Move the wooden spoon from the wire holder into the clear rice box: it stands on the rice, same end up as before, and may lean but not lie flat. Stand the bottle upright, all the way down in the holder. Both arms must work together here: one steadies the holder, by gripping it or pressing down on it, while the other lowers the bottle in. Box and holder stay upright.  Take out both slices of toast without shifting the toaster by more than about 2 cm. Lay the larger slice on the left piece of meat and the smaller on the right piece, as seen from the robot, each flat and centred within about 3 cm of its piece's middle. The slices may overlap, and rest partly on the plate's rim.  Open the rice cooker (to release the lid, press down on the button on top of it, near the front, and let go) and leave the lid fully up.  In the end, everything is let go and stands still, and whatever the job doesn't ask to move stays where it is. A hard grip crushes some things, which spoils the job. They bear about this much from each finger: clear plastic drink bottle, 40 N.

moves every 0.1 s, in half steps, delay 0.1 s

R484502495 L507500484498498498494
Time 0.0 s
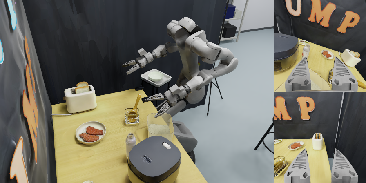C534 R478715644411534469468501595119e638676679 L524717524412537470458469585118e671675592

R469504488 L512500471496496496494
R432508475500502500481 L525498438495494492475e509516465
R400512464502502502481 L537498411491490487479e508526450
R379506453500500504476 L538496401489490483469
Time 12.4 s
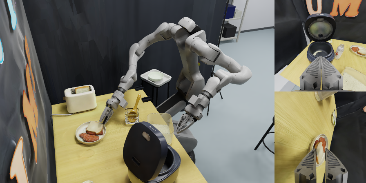C534 R443761541450555433468417455041e511694677 L559716471436556447436500577000e680671564

R508508521
R503508510
R500506506
R500504506
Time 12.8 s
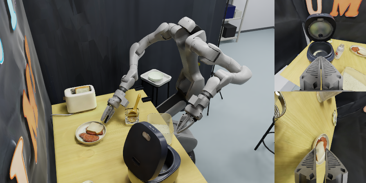C534 R445761543450555433467417455041e512694680 L559716471436556447436500577000e680671564

R500504504
R500504504
R500504504
hold
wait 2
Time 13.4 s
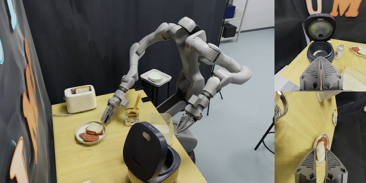C534 R445762544450555434467417455041e512694680 L559716471436556447436500577000e680671564

hold
R504482504
R505464508
R498428530490512493500
R484396547481524491500
R476408574467538481500
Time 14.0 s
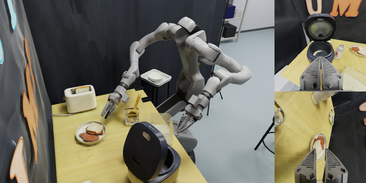C534 R445751547448554434463416461041e513694685 L559716471436556447436500577000e680671564

R471420592454550472500
R470440604450554470500
R478458603450552468500
R480476603448550466500
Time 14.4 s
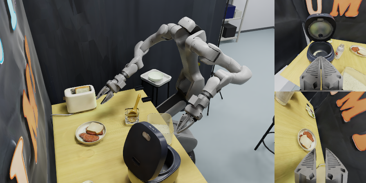C534 R436730565433541438443418508041e524699694 L559716471436556447436500577000e680671564

R482490601449548464500
R482508599447548464500
R481518595447550464500
R481520591443548464500
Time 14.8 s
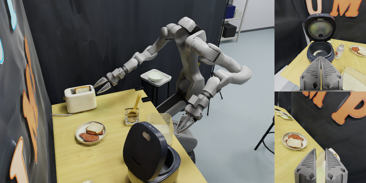C534 R428724587420536451440445558041e543709693 L559716471436556447436500577000e680671564

R475516592440548467500
R476514582446544474496
R479512571449538480500
R484506547463526489493
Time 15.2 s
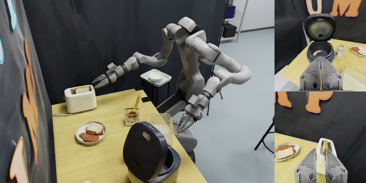C534 R422726606414536465457484589039e561717680 L559716471436556447436500577000e680671564

R490504529476518494500
R493500514488508497500
R496498506
R496496504
